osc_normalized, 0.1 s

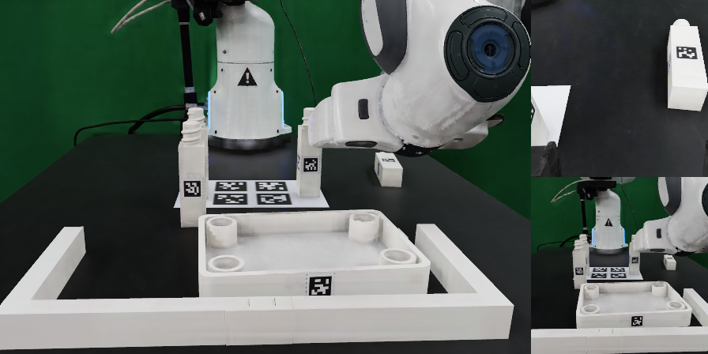R 386 141 93, -89 5 -45, 7 100 -1, 51. Camera 1004 -89 232, -95 13 -28, 13 99 1

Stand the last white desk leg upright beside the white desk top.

[-0.066, 0.083, -0.044, -0.010, -0.115, -0.020, -0.29]
